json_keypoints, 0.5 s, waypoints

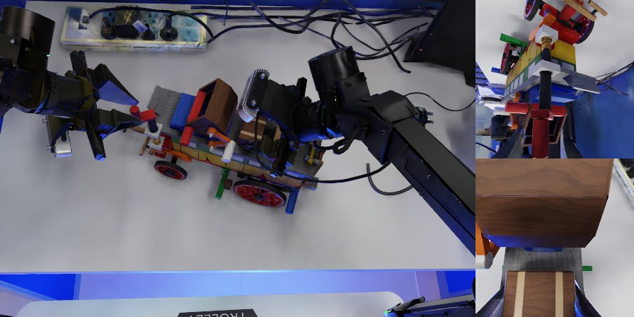R 319 -68 183, 22 67 -71, 95 -32 -1, 50. L 327 116 235, 17 -68 -71, 97 24 -1, 32. Camera -4 10 856, 38 -7 -92, -4 -100 6
{"right": {"points": [292.4, -148.2, 268.0, 285.9, -56.8, 182.9, 352.1, -79.6, 182.3]}, "left": {"points": [306.5, 198.5, 320.6, 351.9, 122.8, 235.3, 301.5, 110.1, 235.6]}}

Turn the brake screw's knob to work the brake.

{"right": {"points": [292.6, -148.3, 268.0, 305.4, -63.5, 182.8, 332.6, -72.8, 182.5]}, "left": {"points": [306.5, 198.5, 319.8, 336.5, 119.0, 234.5, 317.2, 114.1, 234.6]}}
